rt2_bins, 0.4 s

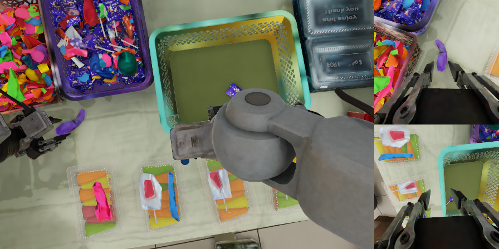R 531 -70 115, 8 5 -100, 99 -7 8, 52. L 609 261 13, 17 -39 -91, -92 -39 0, 37. Camera 506 -12 783, 7 -1 -100, -19 -98 0

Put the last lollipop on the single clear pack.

0 147 102 128 134 133 72 123 128 128 128 128 128 128 162
